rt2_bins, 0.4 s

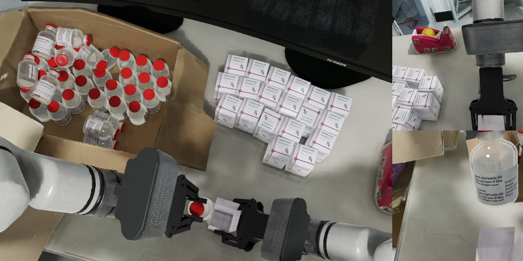R 246 -36 46, 24 68 -69, 94 -34 0, 43. L 250 21 201, -4 -62 -78, -95 26 -16, 21. Camera 164 24 882, 30 -1 -96, -5 -100 0

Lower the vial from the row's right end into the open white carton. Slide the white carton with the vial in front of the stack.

0 128 128 128 128 128 128 95 141 101 111 125 125 118 184
